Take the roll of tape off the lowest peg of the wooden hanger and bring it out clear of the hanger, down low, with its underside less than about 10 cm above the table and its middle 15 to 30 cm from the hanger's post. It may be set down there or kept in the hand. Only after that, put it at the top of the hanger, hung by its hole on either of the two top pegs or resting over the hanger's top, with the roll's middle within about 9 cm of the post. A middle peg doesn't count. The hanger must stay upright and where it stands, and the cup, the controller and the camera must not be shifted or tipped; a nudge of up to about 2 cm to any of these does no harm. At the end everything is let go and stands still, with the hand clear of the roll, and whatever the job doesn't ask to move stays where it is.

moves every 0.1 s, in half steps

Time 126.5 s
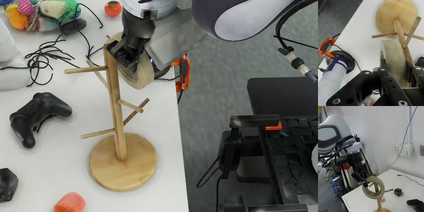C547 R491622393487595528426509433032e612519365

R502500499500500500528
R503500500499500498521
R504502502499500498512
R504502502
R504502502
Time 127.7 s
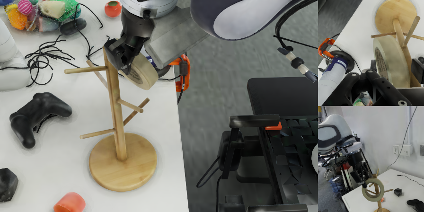C547 R491622393487595527426509433057e612519364

R508468491502500499509
R511434481500500500520
R513406472500500500513
R517386464501500502520
R518378461501500502511
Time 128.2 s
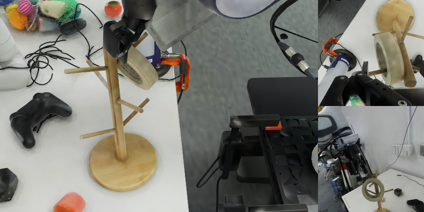C547 R493611391488595527426509434081e617520363

R519388462501498502508
R515402468
R511436479
R506464488
R502486493
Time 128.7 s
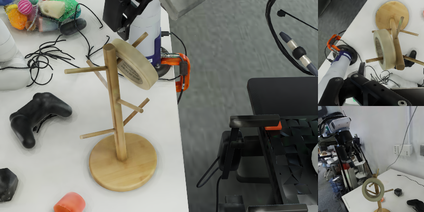C547 R495597386487595528426509433087e623522361

R502496496
R500496497
R500496497
R499496496
R499496498
hold
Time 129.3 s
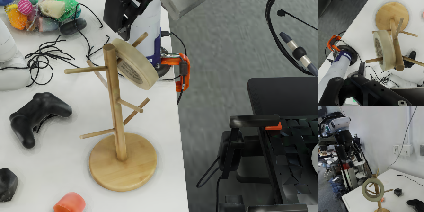C547 R495596386487595528427509433087e624522361

hold
hold
hold
hold
hold
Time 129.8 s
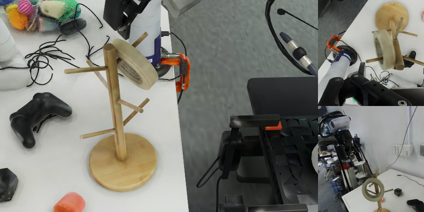C547 R495596386487595527427509433087e624522361

hold
hold
hold
hold
hold
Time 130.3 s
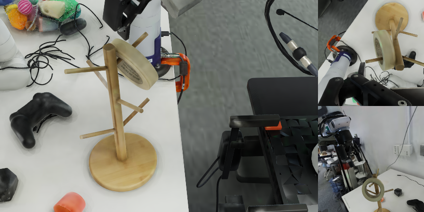C547 R495596386487595527427509433087e623522361

hold
hold
hold
hold
hold
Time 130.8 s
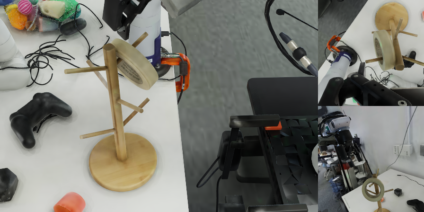C547 R495596386487595527426509433087e623522361

done
